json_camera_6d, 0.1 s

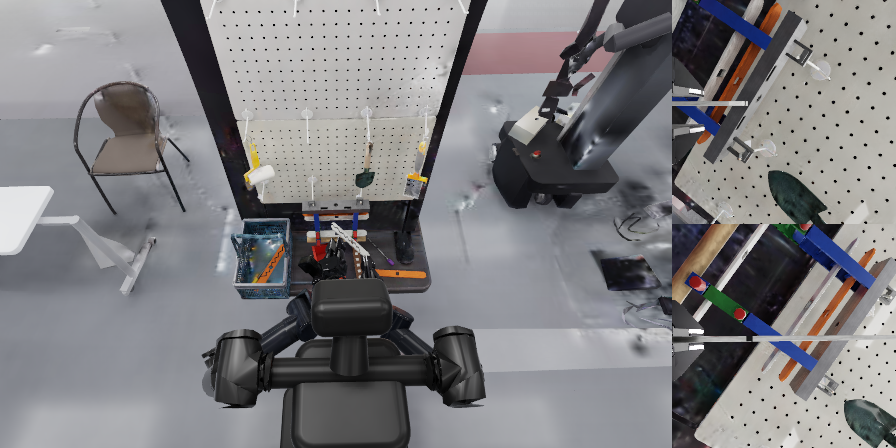R 118 135 1307, -11 -94 33, 81 -27 -52, 4. L 3 63 1157, 15 -78 60, 81 -25 -53, 21. Camera 1342, -1 -57 -82
{"right": {"position": [0.118, 0.135, 1.307], "rotation": [-0.579, -0.207, -0.788, 0.808, -0.274, -0.521], "gripper": 0.004}, "left": {"position": [0.003, 0.063, 1.157], "rotation": [-0.571, -0.567, -0.594, 0.807, -0.254, -0.533], "gripper": 0.021}}

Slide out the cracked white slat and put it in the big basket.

{"right": {"position": [0.119, 0.132, 1.305], "rotation": [-0.579, -0.204, -0.790, 0.809, -0.264, -0.525], "gripper": 0.000}, "left": {"position": [0.003, 0.063, 1.156], "rotation": [-0.571, -0.566, -0.594, 0.807, -0.254, -0.534], "gripper": 0.022}}
